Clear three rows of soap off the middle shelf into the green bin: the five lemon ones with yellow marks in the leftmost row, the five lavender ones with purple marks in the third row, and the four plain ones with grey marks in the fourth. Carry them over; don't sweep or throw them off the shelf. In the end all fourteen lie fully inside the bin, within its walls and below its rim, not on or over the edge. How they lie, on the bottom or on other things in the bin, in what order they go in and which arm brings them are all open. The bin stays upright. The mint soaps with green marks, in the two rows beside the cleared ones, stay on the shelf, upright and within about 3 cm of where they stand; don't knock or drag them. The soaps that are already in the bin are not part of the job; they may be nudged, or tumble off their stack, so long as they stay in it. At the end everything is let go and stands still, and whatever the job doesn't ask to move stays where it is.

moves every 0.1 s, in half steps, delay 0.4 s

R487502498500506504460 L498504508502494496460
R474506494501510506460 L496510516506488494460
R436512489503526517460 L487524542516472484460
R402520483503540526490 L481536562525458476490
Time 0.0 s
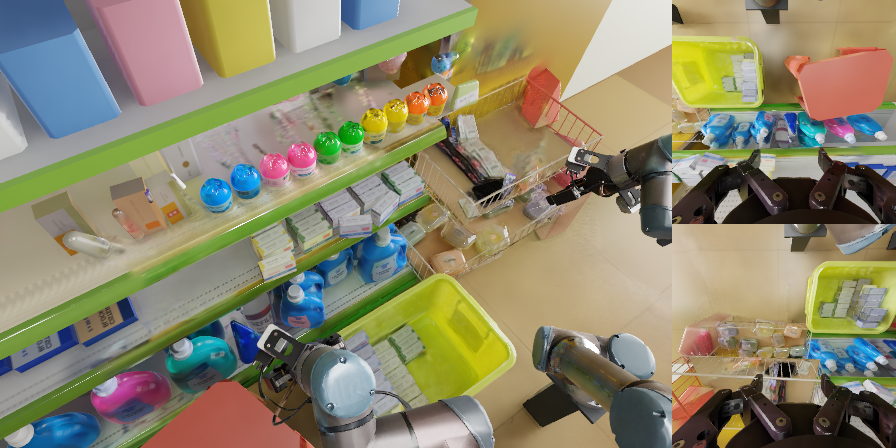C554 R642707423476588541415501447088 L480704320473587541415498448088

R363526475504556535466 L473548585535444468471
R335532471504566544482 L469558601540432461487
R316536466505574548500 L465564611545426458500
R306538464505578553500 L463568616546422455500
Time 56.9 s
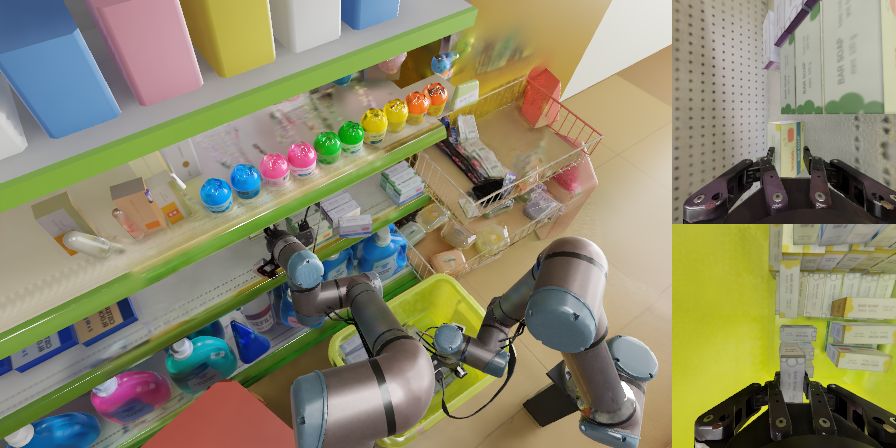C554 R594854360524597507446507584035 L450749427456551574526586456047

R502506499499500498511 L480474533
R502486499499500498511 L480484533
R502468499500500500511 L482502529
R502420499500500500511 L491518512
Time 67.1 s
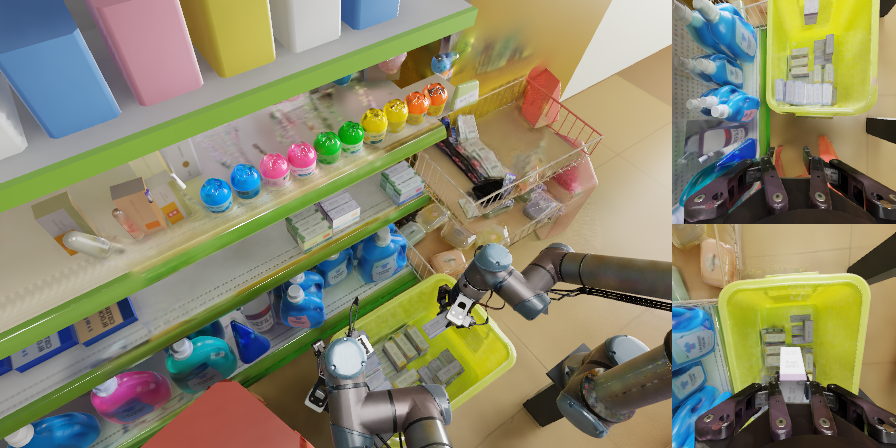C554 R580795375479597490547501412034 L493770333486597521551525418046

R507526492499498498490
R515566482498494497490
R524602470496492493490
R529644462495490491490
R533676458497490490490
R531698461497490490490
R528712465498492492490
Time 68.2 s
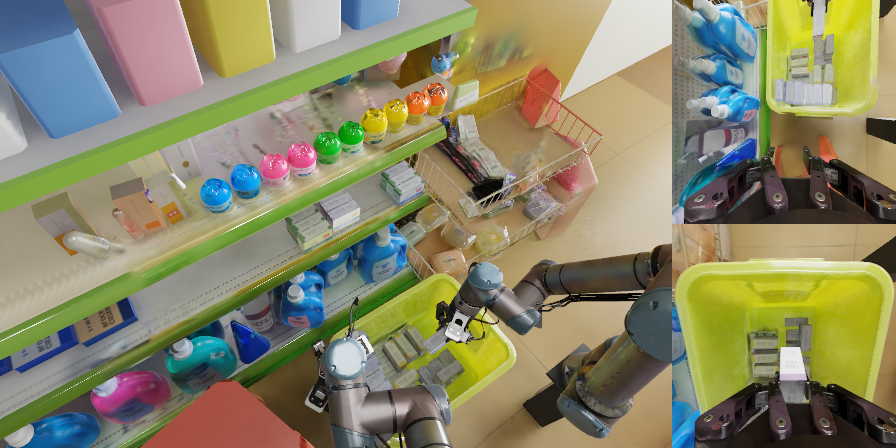C554 R584817370483598487551497414034 L494771333486597521551525418046

R506656494
R506604494
R504560495
R503530498
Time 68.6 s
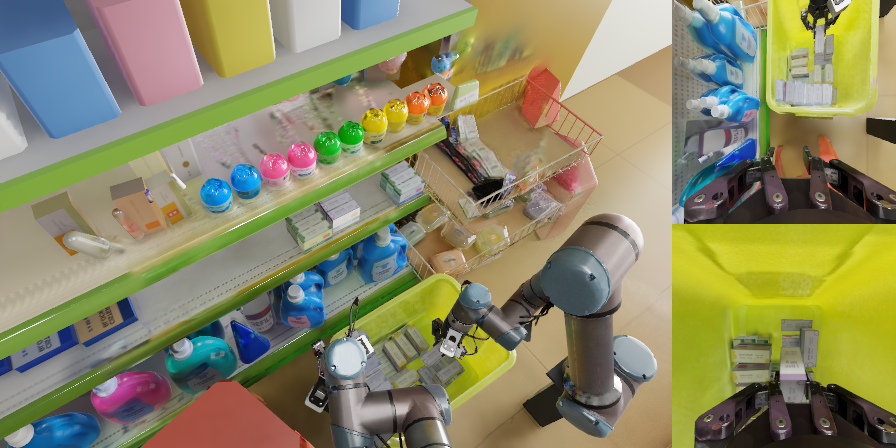C554 R585843368485598485553495415034 L494771333486597521551525418046

R502514499500500500514
R502506499500500500512
R502486499500500500512
R502470499500500500512
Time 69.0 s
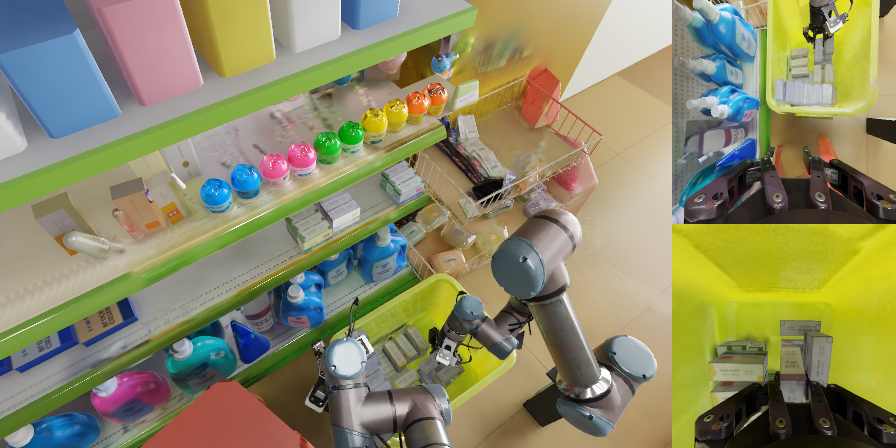C554 R586858368485598485553495415034 L494771333486597521551525418046

R500424500500500500512
R500384500
R495338503497508502500
R490304506494516506500
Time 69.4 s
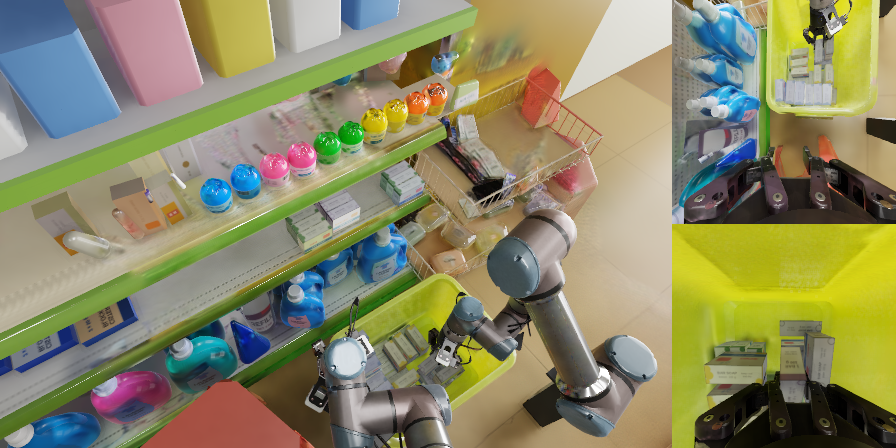C554 R586860368485598485553495415040 L494771333486597521551525418046

R474286515485534511500
R461278520478550518500
R447292528472566523500
R438308536468576528500
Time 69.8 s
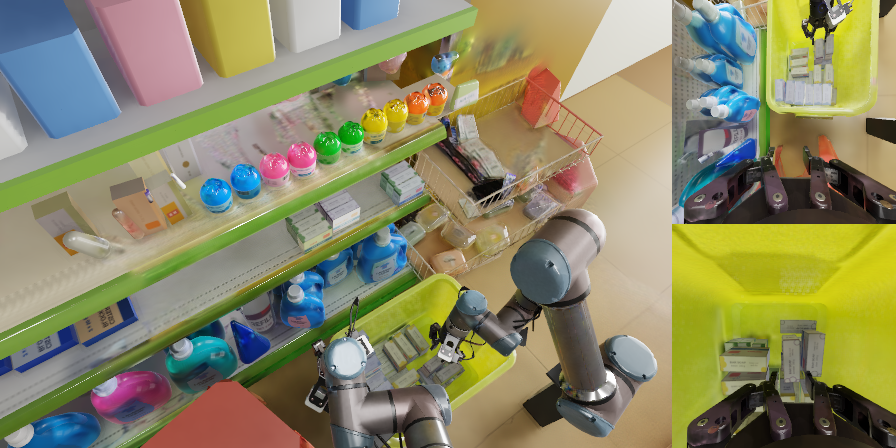C554 R585848368485598485552495415046 L494771333486597521551525418046

R433332539464582530500
R430350543462584531500
R428368544461586532500
R427380545461586532500
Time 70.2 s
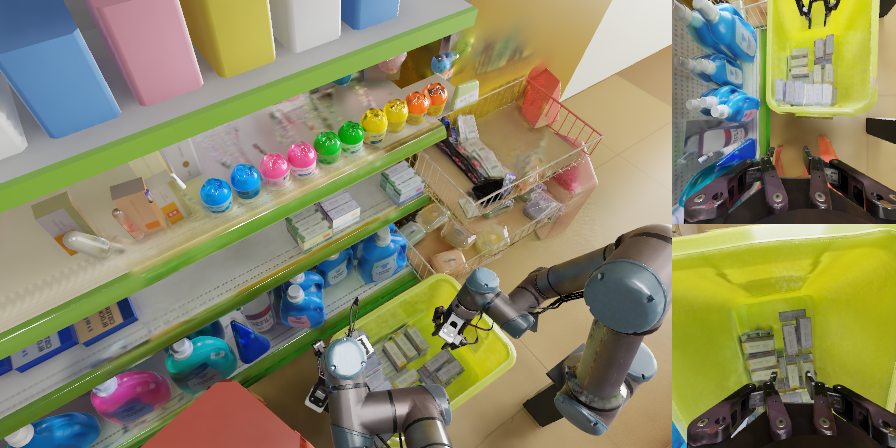C554 R581822371476595481536491407046 L494771333486597521551525418046

R428390547461588532500
R426394548461588532500
R426398548461588532500
R428400547461586532500
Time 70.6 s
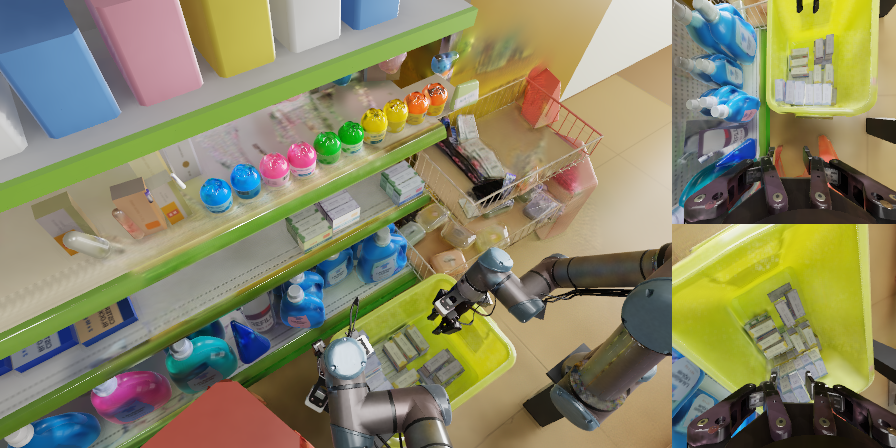C554 R572804376457588479504479402046 L494771333486597521551525418046

R429400546461586532500
R429402546461586532500
R430404543461586532500
R430404543460586535500
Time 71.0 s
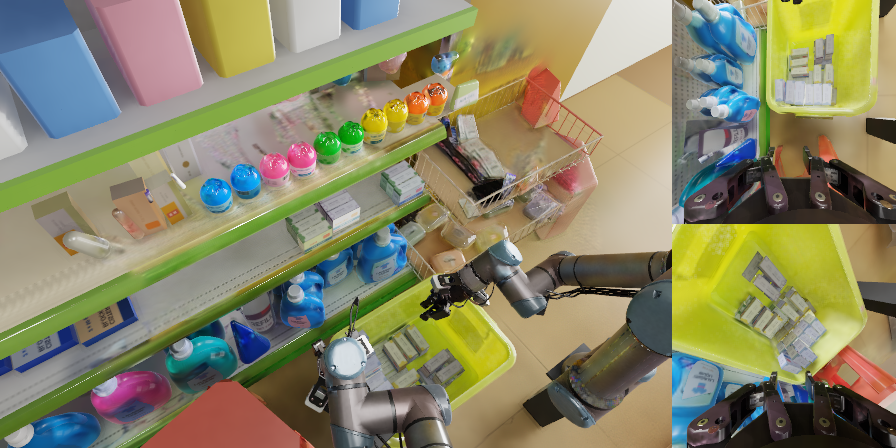C554 R563792382439578486473462411046 L494771333486597521551525418046

R430402543460586535500
R429402546460588535500
R429402546460588535500
R429402546462588534500
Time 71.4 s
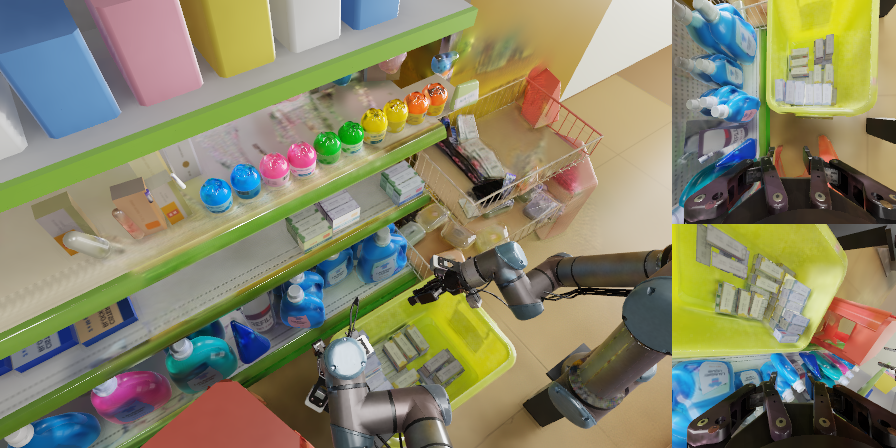C554 R554780388426567499450445433046 L494771333486597521551525418046

R429402546462588534500
R429400546462588534500
R430400547462588534500
R429400548461588536500
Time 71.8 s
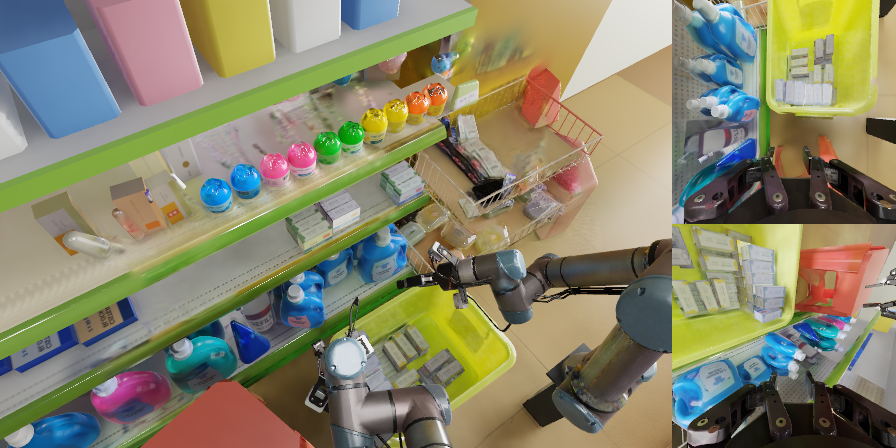C554 R546769394421558517440429464046 L494771333486597521551525418046

R425400558463588535500
R422402564463588535500
R414410580465580532500
R408418593468572528500
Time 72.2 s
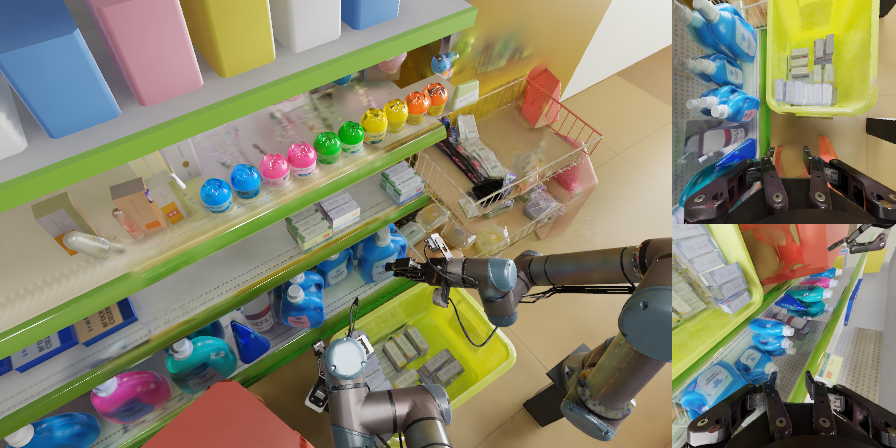C554 R537758400424552538443418499046 L494771333486597521551525418046

R420438586477554520500
R435456575483536514500
R458474552491522508500
R474484531496510505500
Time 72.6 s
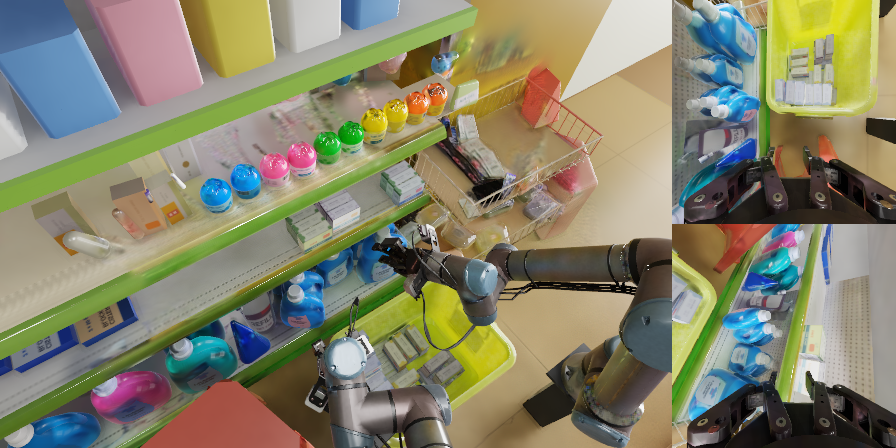C554 R528747408434550556460413530046 L494771333486597521551525418046

R488490516497506502500
R494494506
R499496503
R500496500
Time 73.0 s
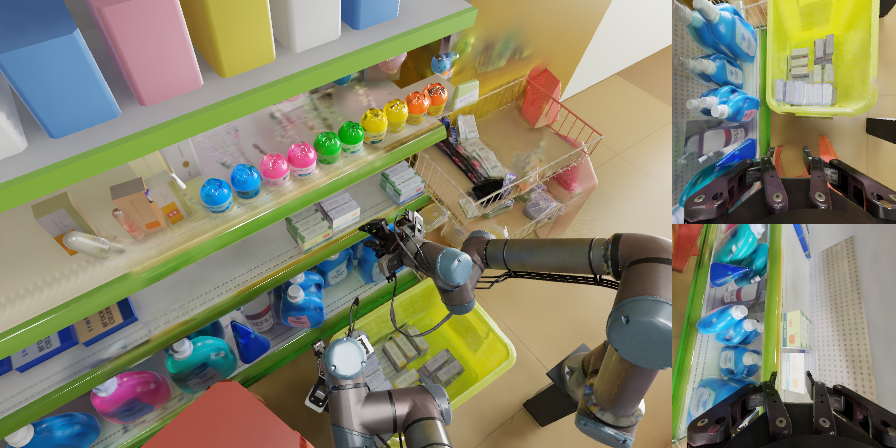C554 R519741418441550563473414543046 L494771333486597521551525418046

hold
R501496497
R501496497
R501496497
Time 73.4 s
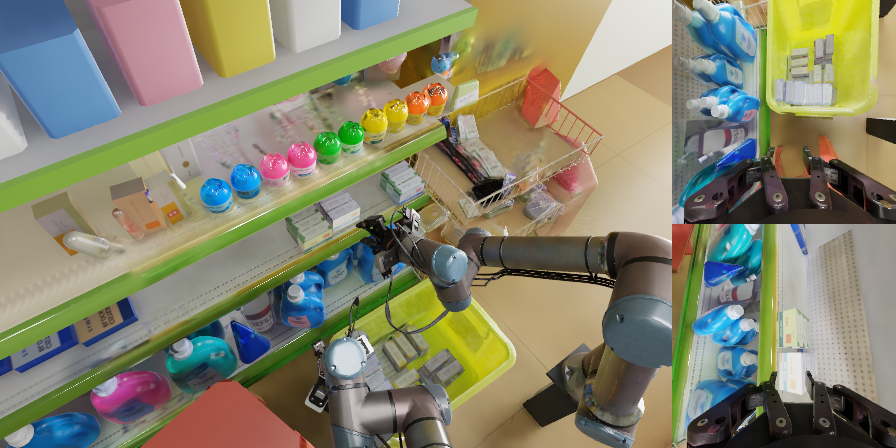C554 R518741419442550564474414544046 L494771333486597521551525418046

hold
hold
hold
hold
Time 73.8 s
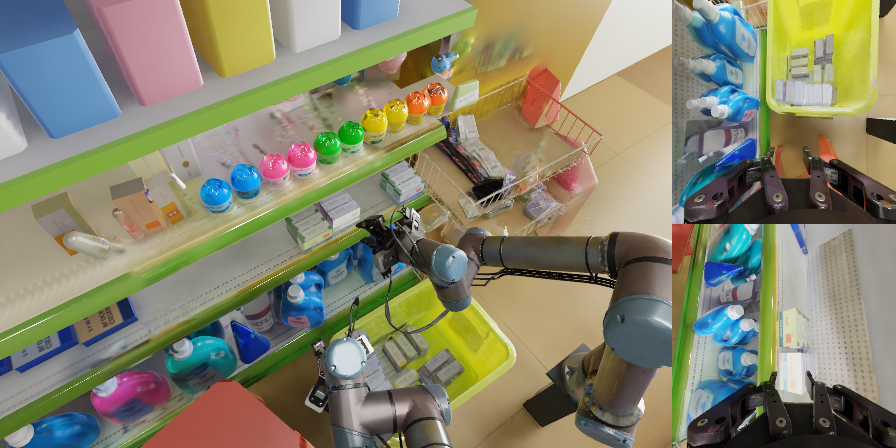C554 R518741419442551564474414545046 L494771333486597521551525418046

hold
R475516545502498499500
R449532587
R432546618500496500500
R424554632
R439556610
R453554583
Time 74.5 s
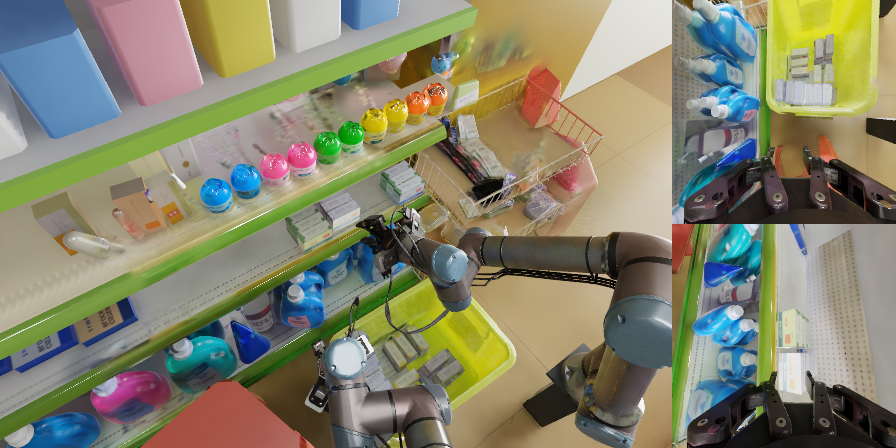C554 R517741420442550564474414544046 L494771333486597521551525418046

R474544547
R490532522
R508516493
R521506472
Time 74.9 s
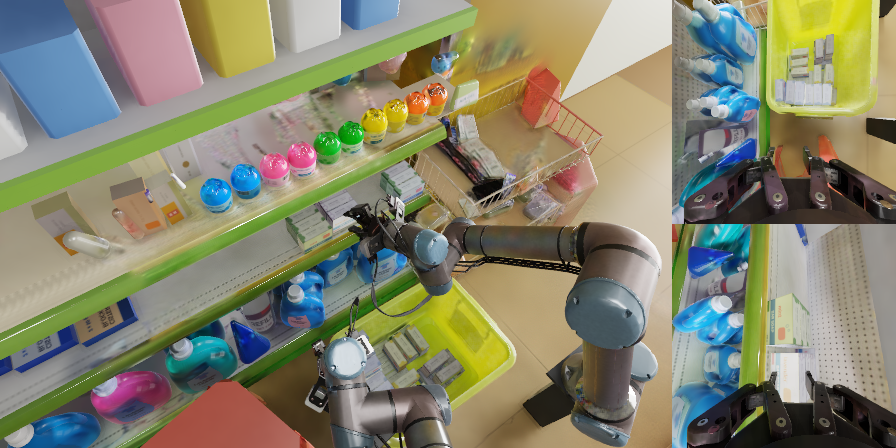C554 R509746434441550563474414544046 L494771333486597521551525418046

R534508450
R544512435
R538510441
R530508452
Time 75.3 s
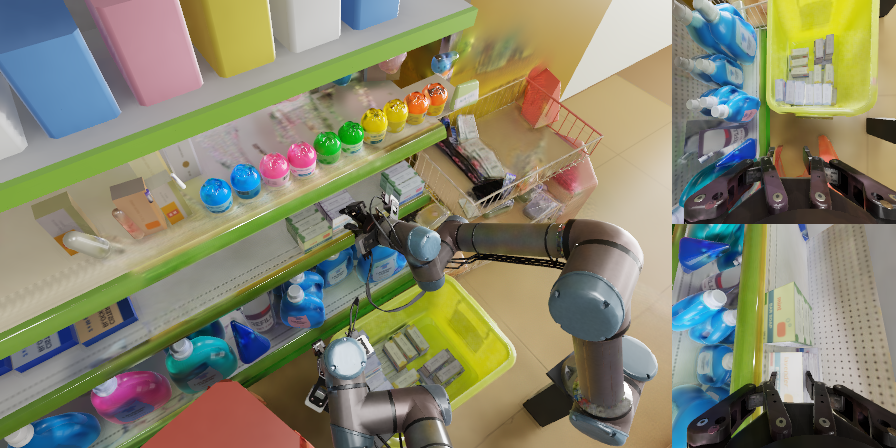C554 R507749437440549563474414543046 L494771333486597521551525418046

R513496479
R501482502
R489476520
R480474533
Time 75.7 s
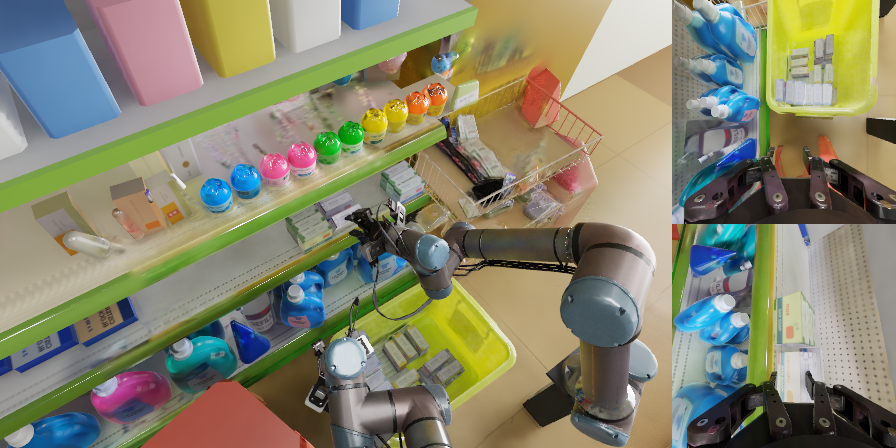C554 R511750431440550563474414543046 L494771333486597521551525418046

R481484534
R483498531
R491516517
R499526503
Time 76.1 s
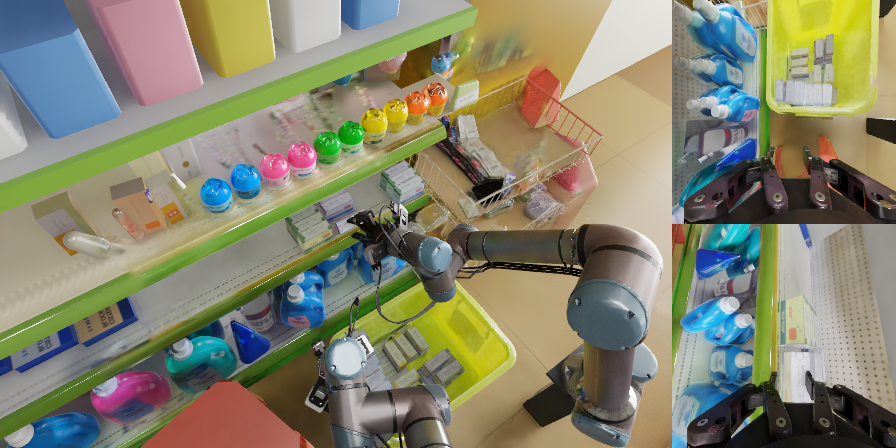C554 R512749430441550563474414544046 L494771333486597521551525418046

R504528495500500500460
R508528491500500500460
R507522492500500500460
R503514494
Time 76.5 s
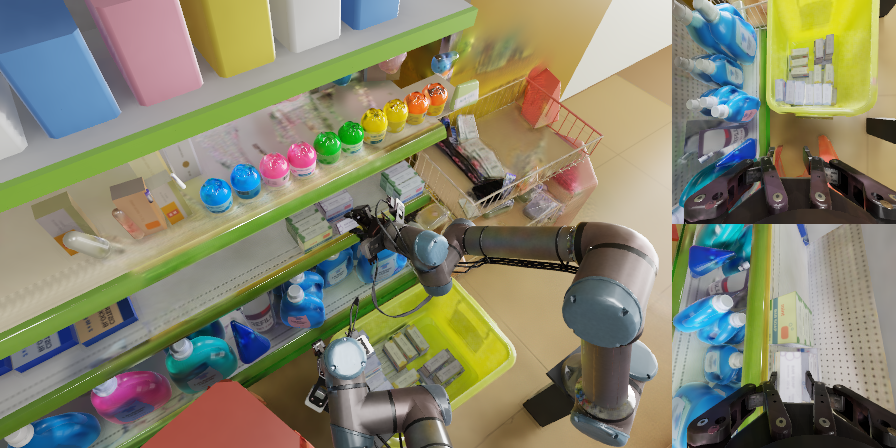C554 R510748433441550563474414544046 L494771333486597521551525418046

R505494493500500500462
R507478489500500500465
R526454457500500500465
R544430428500500500465
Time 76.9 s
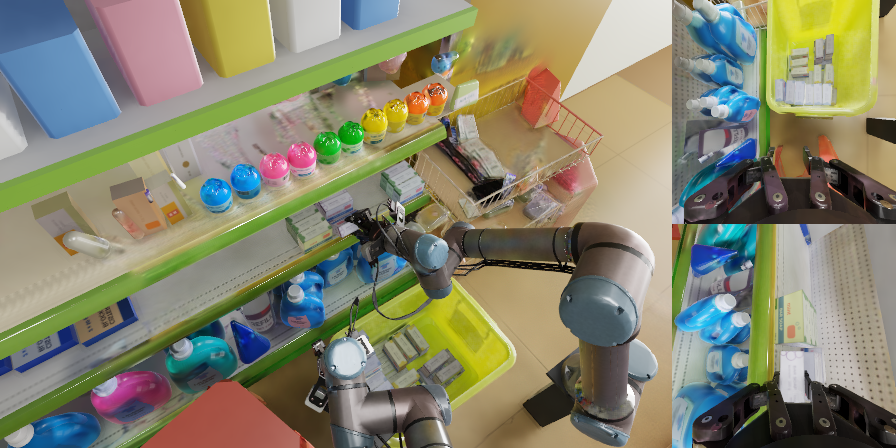C554 R511750432440550563474414543037 L494771333486597521551525418046

R574442388500496496490
R600460357499492494490
R623504350496476481490
R639542350494462469490
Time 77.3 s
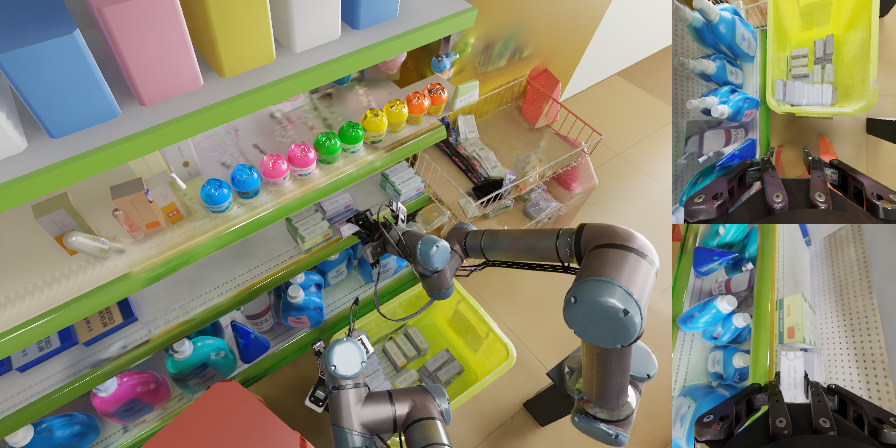C554 R512748430440550563474414543035 L494771333486597521551525418046

R646576369489446458490
R649600386489434449490
R650614399486428444490
R648622408485424442490
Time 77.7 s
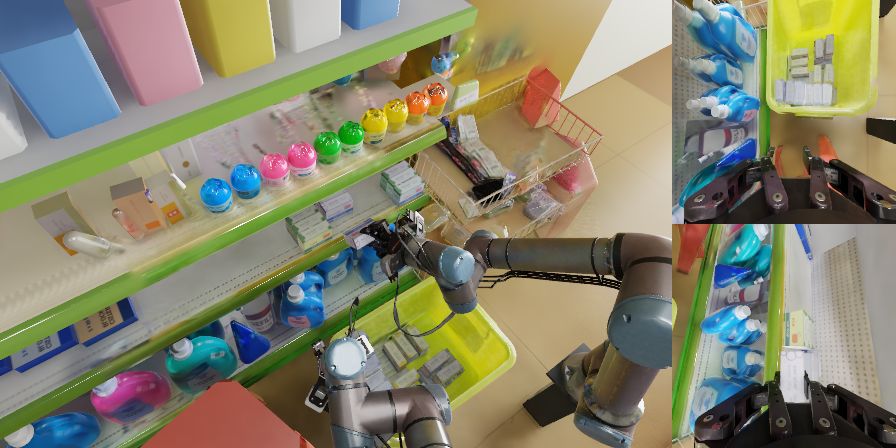C554 R523743415440552560469415543035 L494771333486597521551525418046

R647624410484422440490
R648626412484420440490
R648624412484420440490
R648624412484420440490
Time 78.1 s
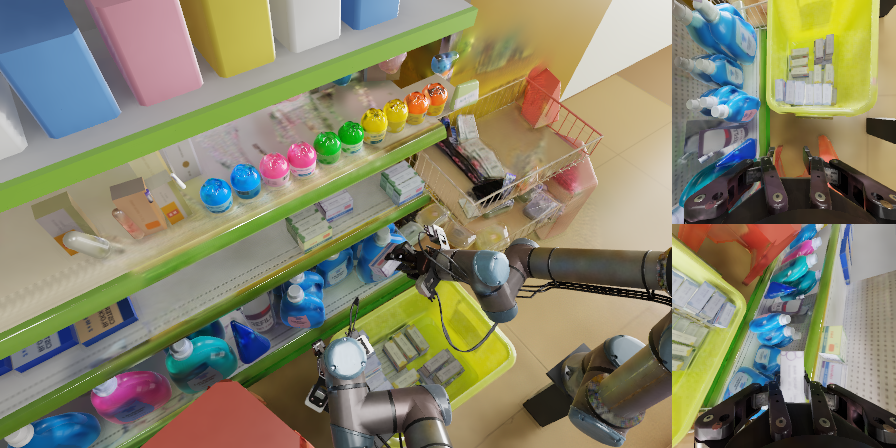C554 R540754400439567542442426535035 L494771333486597521551525418046

R649624414484420440490
R649624414483420438490
R643618419485424442490
R636612423484428445490
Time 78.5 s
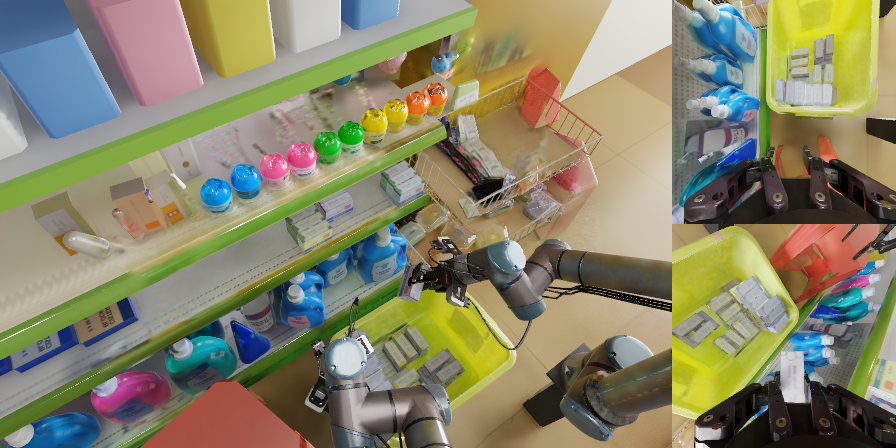C554 R558769390449584519417446515035 L494771333486597521551525418046

R612590438487442454490
R588570452491454464490
R558546469493470476490
R535526480496482486490
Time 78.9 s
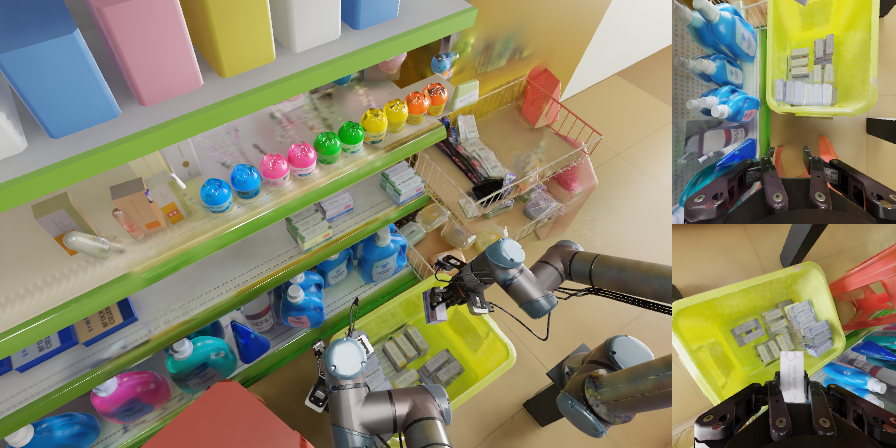C554 R575784380469595499406469488035 L494771333486597521551525418046

R519514489498490492490
R509508495498494497490
R505504497
R502502499
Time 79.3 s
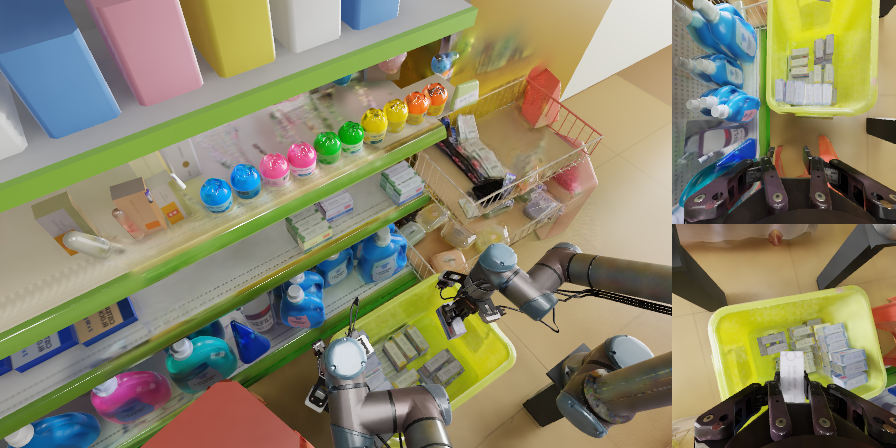C554 R587793374486599491406484470035 L494771333486597521551525418046

hold
hold
hold
hold
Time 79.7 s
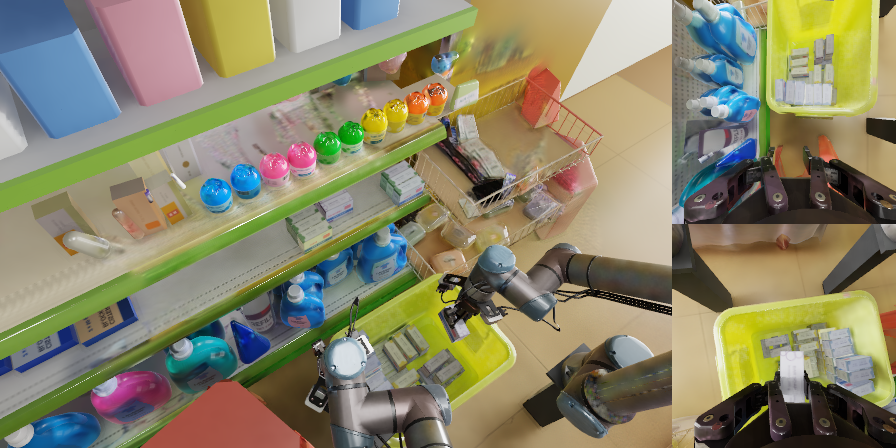C554 R588795373488599489407486466035 L494771333486597521551525418046

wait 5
R507514496499498498490
R514528492499494494490
R533570481496484489490
R551608473494474482490
R561652465492468479490
R567682461491466477490
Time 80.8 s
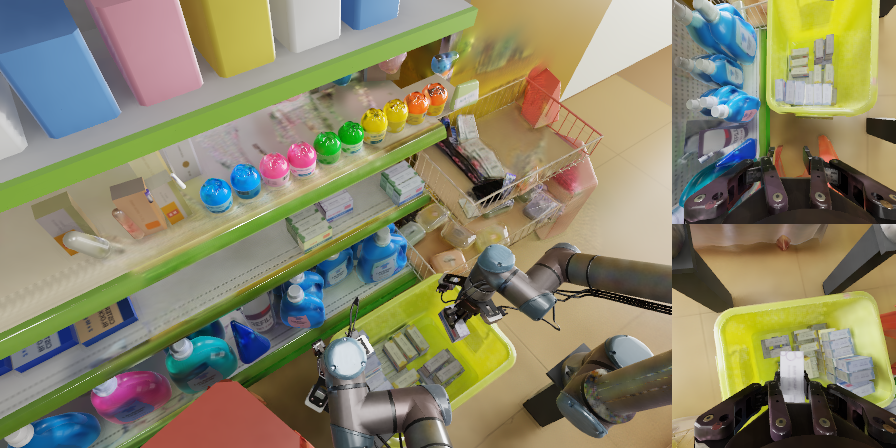C554 R588795373489599489407486466035 L494771333486597521551525418046

R557706467492470482490
R547720473494478485490
R532724479495484491490
R521722485497490495490
